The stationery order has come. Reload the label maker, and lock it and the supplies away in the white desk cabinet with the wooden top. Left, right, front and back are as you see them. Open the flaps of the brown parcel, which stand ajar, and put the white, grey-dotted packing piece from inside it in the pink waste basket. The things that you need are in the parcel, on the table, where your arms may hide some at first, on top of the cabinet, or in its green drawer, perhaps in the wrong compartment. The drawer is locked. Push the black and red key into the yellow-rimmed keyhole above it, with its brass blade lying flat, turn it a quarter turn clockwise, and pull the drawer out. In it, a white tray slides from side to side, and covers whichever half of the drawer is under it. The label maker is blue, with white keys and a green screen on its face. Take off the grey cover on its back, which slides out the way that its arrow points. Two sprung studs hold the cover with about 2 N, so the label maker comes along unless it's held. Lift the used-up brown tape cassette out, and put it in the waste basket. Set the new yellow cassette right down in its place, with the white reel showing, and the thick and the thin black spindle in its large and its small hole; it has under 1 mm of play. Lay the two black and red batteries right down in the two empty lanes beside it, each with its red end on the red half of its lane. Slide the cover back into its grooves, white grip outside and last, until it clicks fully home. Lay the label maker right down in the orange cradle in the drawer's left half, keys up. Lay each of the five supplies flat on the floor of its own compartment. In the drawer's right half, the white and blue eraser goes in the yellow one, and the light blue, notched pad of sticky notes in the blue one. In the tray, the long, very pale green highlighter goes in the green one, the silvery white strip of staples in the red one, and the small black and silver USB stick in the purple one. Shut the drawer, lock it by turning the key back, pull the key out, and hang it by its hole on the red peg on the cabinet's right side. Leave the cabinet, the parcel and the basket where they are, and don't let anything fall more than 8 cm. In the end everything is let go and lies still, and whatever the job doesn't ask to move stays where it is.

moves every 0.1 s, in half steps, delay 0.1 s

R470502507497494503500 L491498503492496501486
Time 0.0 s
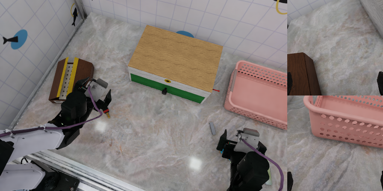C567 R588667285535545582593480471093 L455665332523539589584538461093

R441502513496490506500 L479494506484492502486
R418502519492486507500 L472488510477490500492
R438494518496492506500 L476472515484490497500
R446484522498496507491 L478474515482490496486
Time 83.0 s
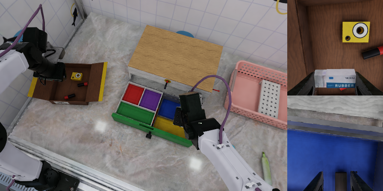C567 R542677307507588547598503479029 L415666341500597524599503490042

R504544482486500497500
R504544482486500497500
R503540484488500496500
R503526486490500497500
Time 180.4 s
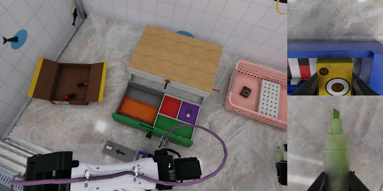C567 R619669258515594531599487490024 L514679254505600506593498464033

hold
hold
L499500503
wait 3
L499504503
L499506503
L497510503501498502490
L497512503
L494518502499498504490
L492522503500498506490
L492528503501498508490
L490532502502498510490
L490532502502498510490
L490532502500498511490
L490532502502498510490
L491532503501498508490
L491532503501498508490
L491532503501498508490
L492530503501498508490
L494522502500498506490
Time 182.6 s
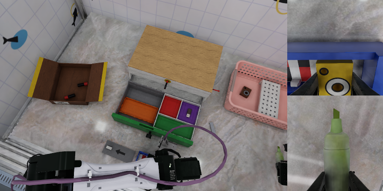C567 R619669258515594531599487490024 L514681254502600506593500464033

L496510501
hold
hold
R474488510500488500490 L499502503500500500514
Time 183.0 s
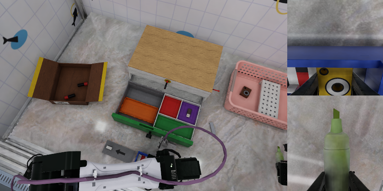C567 R619669258515594531599487490024 L513683254501600506593502464033

R447476519498478501490 L499500503500500500509
R432468525498470501490 L499500503500500500506
R421460522498466501490 L503498503
R417454517498464501490 L503498503
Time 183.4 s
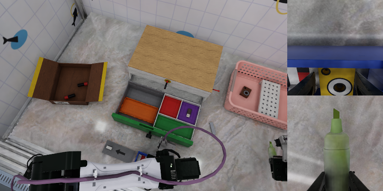C567 R612668263512594531599487499024 L513683254500600506593502464042

R419454512498466501490 L503498501
R417458513498464501490 L507484502501500496500
R415462512496462501490 L511472502501500491500
R420466508496464501490 L514464503502500489500
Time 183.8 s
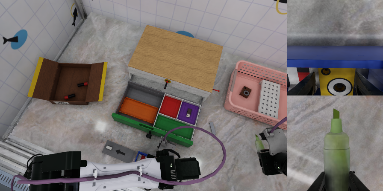C567 R600664268507595532598487516024 L513683254500600506593502464042

R418466509496464501490 L517438505503500480500
R416466509496462501490 L519412506502500471500
R422468507498464501490 L522400507504500469500
R422470507498464501490 L496412523505504473500
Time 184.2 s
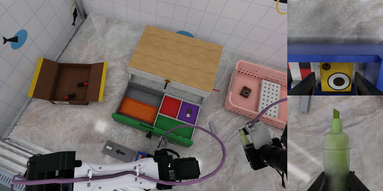C567 R588661273502595531593487534024 L513679254504600506594498465042

R421476505496464501490 L466438536505508483500
R424478507496466501490 L446458543505512492500
R424482508494464502490 L443462548506516494500
R426490506492466501490 L445462548507520491500
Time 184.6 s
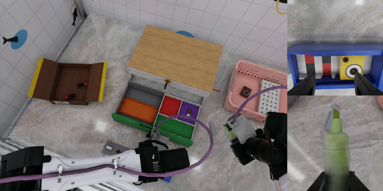C567 R575657278497595532585485550024 L505673260508599507593495464042

R424498507490464502490 L443462548509522490500
R423504505488464502490 L442464551509524490500
R427506505488464502490 L444466552509526490500
R427504505490464502490 L445468554510528492500
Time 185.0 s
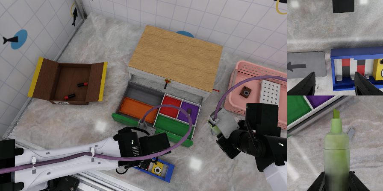C567 R564655282493595531577485562024 L494671267507599508591497459042

R426506506490462502490 L445470554510528492495
R423508505490462502490 L445472554511528494495
R426510506490462502490 L443474555511530494500
R425512504490462502490 L441474555511530494500
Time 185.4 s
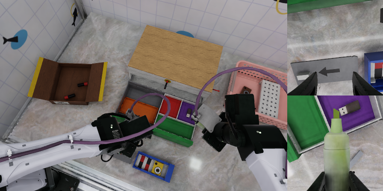C567 R552656287489595529565485575024 L483670276506599509588499453038

R425512504490462502490 L440476556511530496500
R425514504488462502490 L441476555511532496500
R432520501488464502490 L443476553510534498500
R440524498487468500490 L441478554510534498500
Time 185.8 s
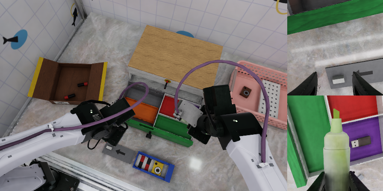C567 R540657292486595526551484584024 L471669285505599511584501446038

R447528494485468501490 L439480554511534500500
R462530488484476502490 L436482553509534501495
R475534484484482502490 L439482554509536501495
R485536478481486501490 L441482554509536501500
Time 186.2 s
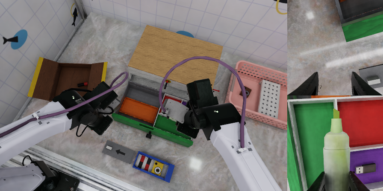C567 R533660295484596522541486590024 L459669295504599512579505438035

R489536476481488501490 L443482553509538501500
R491534476481490501490 L443484555510538503500
R494534472481492501490 L447484558510538503500
R497528474482492502490 L449486563508538504500
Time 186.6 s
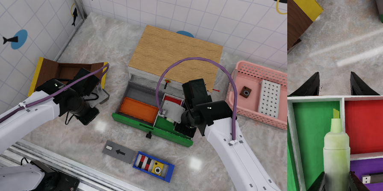C567 R532666295485597517539490592024 L446669304501599512570508430033

R497526474484492502490 L451488571508538504500
R497524474484492502490 L452486579510538503500
R497520474484492504490 L454484583511540502494
R497520474486494503490 L454484585512540504494
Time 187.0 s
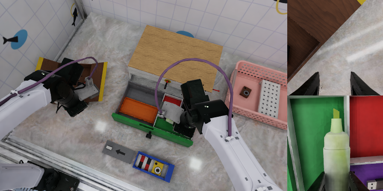C567 R532668295485598515538492592024 L436670311498600510563509423032

R497518474486494503490 L460484583512538504500
R497514474486494503490 L473484567511532502500
R497516474486494503490 L482484562511530502500
R497516474486494503490 L486486556511528502500
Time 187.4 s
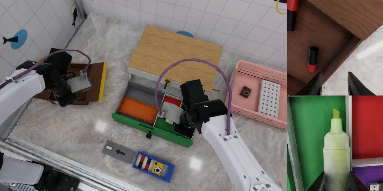C567 R532669295485598513538493592024 L427671320497599510551510415028

R497514474486494503490 L486486556511526502500
R497512474486494503490 L488486553511522502500
R497512474486494503490 L491484550511518500500
R497512474486494503490 L496484546511516500500
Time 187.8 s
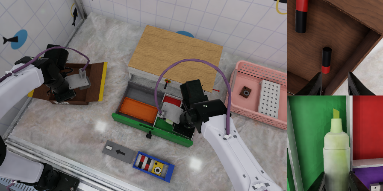C567 R532669295485598513538493592024 L424672324495599510543511411028

R497514474486494503490 L496484542511514500500
R497514474488494502490 L495484540511514500500
R498512477490496502490 L495484540510512498500
R499504485494498500490 L495484540510512498500
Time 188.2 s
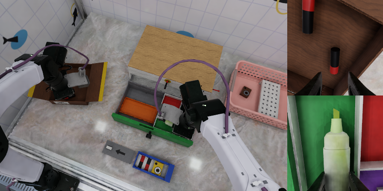C567 R531671293484598509536498593024 L422673327495599510540511409028

R501502491 L500482536510510498500
R502502495 L505482530510508498500
L508480527512506498500
L508482527512506498500
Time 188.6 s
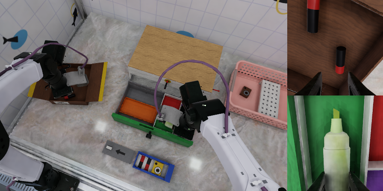C567 R531671291484598507536499593024 L421673328494599510538512408028

L508482527511506496500
L507482525509506497500
L508482523509504497500
L505488515508502497500
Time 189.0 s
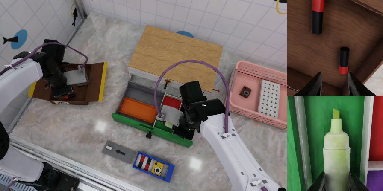C567 R531671291484598507536499593024 L421672330494599512537514408028

L505494507
L503496503
L504496501
L504496499
L504496499
L504496499
L504496499
L502496499
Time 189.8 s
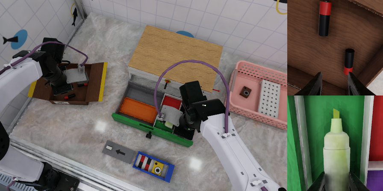C567 R531671291484598507536499593024 L421671331495599514536515408028

hold
hold
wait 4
R500500500500500500514 L499512498496502501500
R500500500500500500509 L501526496490502502500
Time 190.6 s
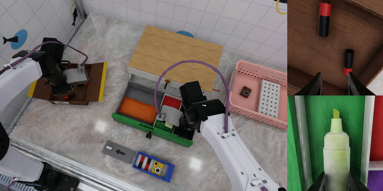C567 R531671291484598507536500593025 L422671331495599515536515408028

R501500502500500500506 L500538494485502501500
L499548492482502502500
R499480504507500502500 L500556489480502503500
R500462506511500502500 L499556485480502503500
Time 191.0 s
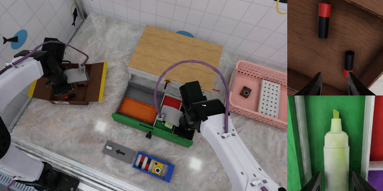C567 R531671291484598507536500593033 L422673331495599512536513408028

R501432508521500505500 L498550484482502502500
R502402512531502508500 L499548485482502502500
R501400515531502508500 L499542485484502502500
R517402524531516508500 L499542485484502502500
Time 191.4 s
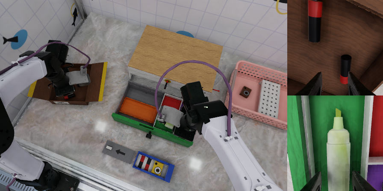C567 R531665291483598512536495593033 L422678330495600507536508407028

R534420528524532508500 L499538485485502501500
R552434532521546511500 L499538485485502501500
R562436535521554511500 L499540485484502502500
R564444534524556513500 L498540484484502502500
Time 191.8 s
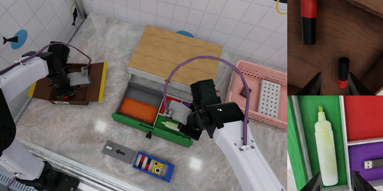C567 R536661293483597518547492588033 L422679330495600505536507407028

R561450533524556513500 L498538484485502501500
R562462529526556512500 L499534485486502503500
R563466532528556513500 L499534485486502503500
R565470532528556513500 L499534485486502503500
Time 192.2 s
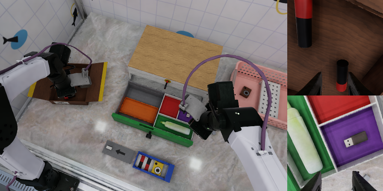C567 R547661294484595525571493570033 L422681329494600503536505407028

R566472536532558512500 L497532486488502502500
R566478536532558512500 L497528486488502502500
R567484533534556511500 L498528488488502502500
R565488534536554510500 L500528487488502502500
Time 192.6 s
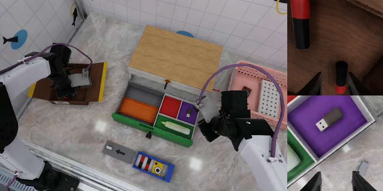C567 R557667294487594532587495549033 L422681329494600502536504407028

R561488533536550510500 L500528487488502502500
R552480537535542509500 L498522488490502502500
R543472542534536507500 L497512491494502502500
R537466542534530505500 L498504494
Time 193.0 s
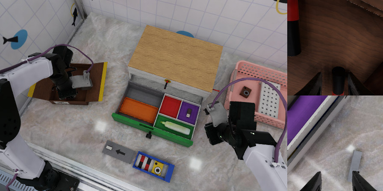C567 R564674293490592538595498530033 L422684328494600498535501406028

R533466537531524504500 L499502496
R529464534528522500500 L498502494
R527462533528518500500 L498502494
R524462532527516499500 L498502494
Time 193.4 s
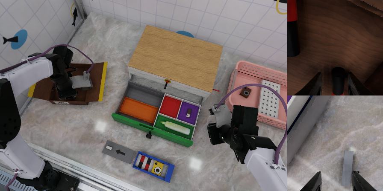C567 R567676294492590543598499521033 L422684328494600498535501406028

R525464529525516499500 L498502494
R527464528525516499500 L498502494
R525460529523516500500 L499502496
R521458529523512498500 L499502496
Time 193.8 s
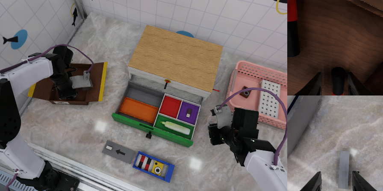C567 R568678294493589545598499517033 L422684328494600498535501406028

R517454530522510496500 L499502496
R515454529520508497500 L499502496
R514456527520508497500 L499502496
R514456527520506497500 L499502496
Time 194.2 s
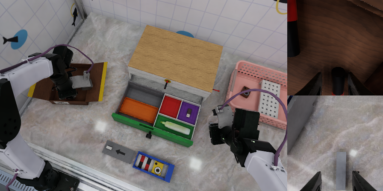C567 R569678294494588546599499515033 L422684328494600498535501406028

R513458523518506498500 L499502496
R511468517512504498500 L501502496
R505484509506502498500 L499502496
R501498504 L499502496
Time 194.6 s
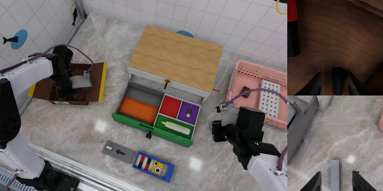C567 R571673297496585553599497512033 L422684328494600498535501406028

L499502496
L501502496
hold
hold
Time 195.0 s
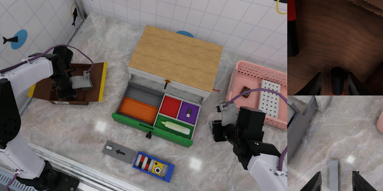C567 R571673297496585553599497512033 L421685328494600498535500406028

hold
hold
R497512499496500501500 L500500500499500498478
R499524496492498503500 L500500500499500498478
R498534494490498502500 L500500500499500498490
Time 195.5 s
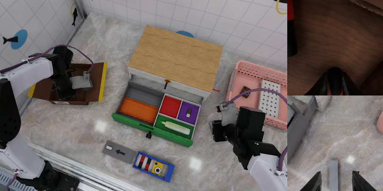C567 R571673297496585553599497512033 L421685328494600498535500406013

R497544492488498502500 L503498501500500500494
R499550492486498503500 L503470508510500498494
R497550491486498503500 L502440516520500497494
R497540492488498502500 L502438518522500496490
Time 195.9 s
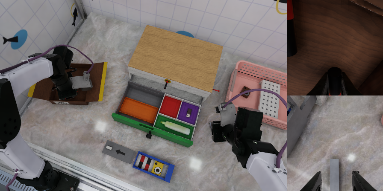C567 R571676296496586550599498512033 L421685328494600498535500406013

R499538492490500502500 L503412525531500497490
R497538492488500502500 L504398528537500497490
R497536492490498502500 L503412525531500497490
R497536492490498502500 L524422502526494495490
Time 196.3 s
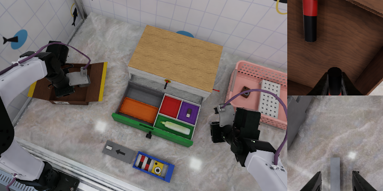C567 R571678296496587548599498512033 L422675330495599509535510407013

R497534492490498502500 L544436480519488493490
R497532492490500502500 L551444471517484494490
R497534492490498502500 L558446462516480492490
R498530494490498502500 L560452459516474490490
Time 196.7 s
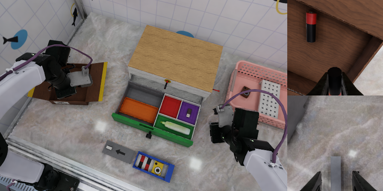C567 R571680296495588547599499512033 L428669326496599514536514408013

R497532492490498502500 L562456454513470489490
R498528494492498501500 L545462471512474491490
R498526494492500503500 L545464471514472491490
R498526494492498503500 L549468465513470489490
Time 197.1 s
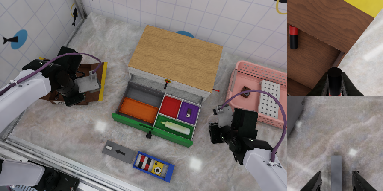C567 R571681295495589546599499512033 L437666318498599515543514411013

R498528494492498503500 L558466453513468489490
R498528494492500501500 L549466470513474489490
R500528494492500501500 L547466470515472488490
R498526494492498501500 L550470467514470486490
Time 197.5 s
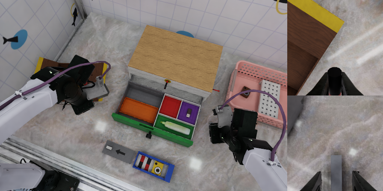C567 R571682295495589545599499512033 L446664310499599516552514416013

R498528494492498503500 L560470455514468486490
R498528494492498503500 L549470470512474487490
R498526494492498503500 L547472472512470485490
R498524494492500501500 L550474469512468485490
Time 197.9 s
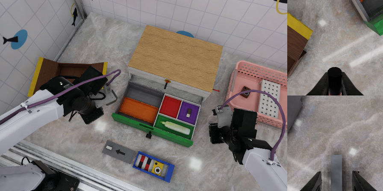C567 R571682295495589545599499512033 L455663303500599517559513420013

R500524494492500501500 L563474456513466483490
R499520496494500502500 L550474469512474485490
R499510498 L547476470511470483490
L550478469511466483490
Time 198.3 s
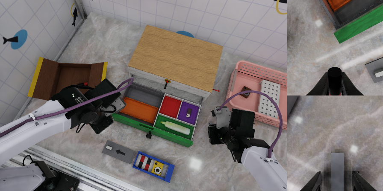C567 R570686294495591542599500512033 L463663295502598517566512426013

L566478459512466481490
L553478470511474483490
L552480475510470481490
L559482474508468480490
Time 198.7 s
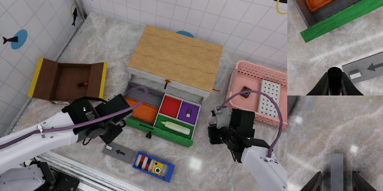C567 R571685294495591542599500512033 L470663287503598518571510430013

L574482463510466479490
L563484475508474480490
L570482481509470478490
L578480480508468476490
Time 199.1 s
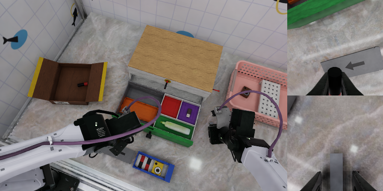C567 R571685294495591542599500512033 L476664279503598518577509437013

L595480470509468473490
L582478479509474473490
L582480481509472471490
L588480479506470470490
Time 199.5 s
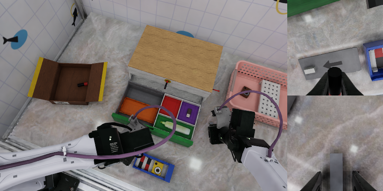C567 R571685294495591542599500512033 L484666271505598518583506445013

L600486470506468470490
L587482477507474472490
L584484480506474470490
L579486484504472471490
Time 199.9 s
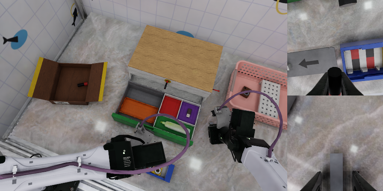C567 R571685294495591542599500512033 L492668265507598518587503451013

L583488483504474471490
L582488481504478471490
L572482489505480473490
L561486497506484475490
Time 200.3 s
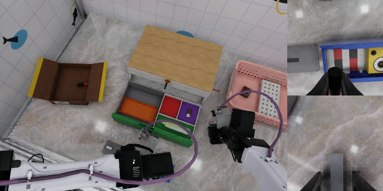C567 R571685294495591542599500512033 L498670260509598518591500459013

L553490504504488477490
L550494507505490479490
L545496507506492481490
L541498506506494483490
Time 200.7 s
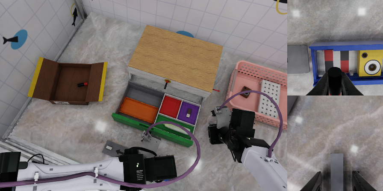C567 R571685294495591542599500512033 L501672260511598519593497462013

L537500503506494483490
L536502504505494483490
L530500506505494485490
L528498507505494485490
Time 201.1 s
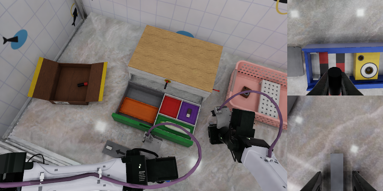C567 R571685294495591542599500512033 L503674259512597519593496463013

L525492506505494485490
L525492506506496487490
L524490506506496487490
L524490506506496487490
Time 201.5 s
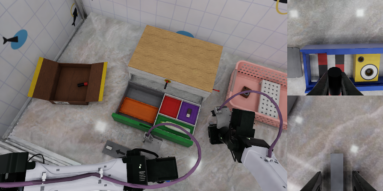C567 R571685294495591542599500512033 L503674259513597519593495463013

L522490507504496488490
L515492505504496492490
L510494503
L504494501
